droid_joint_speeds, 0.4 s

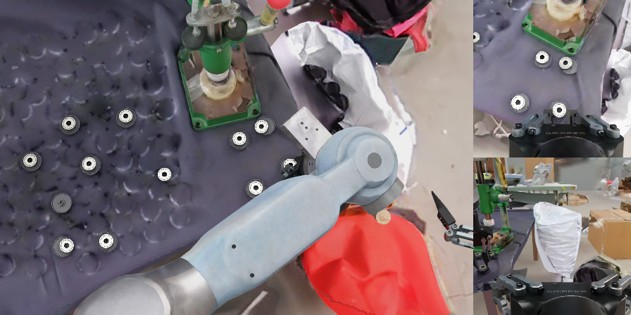R joints -99 80 34 128 9 -14 -5, 412 -210 110, 95 14 -29, 15 -99 0, 103. L joints -17 -74 68 -84 -151 -9 -79, 523 13 24, 27 12 -96, 42 -91 0, 21. Camera 291 183 1215, 22 -7 -97, -31 -95 0

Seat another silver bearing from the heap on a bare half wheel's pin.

[0.00, 0.00, 0.00, 0.00, 0.00, 0.00, 0.00, 0.00, 0.01, -0.01, 0.01, 0.01, 0.00, 0.00, 0.01, 0.83]
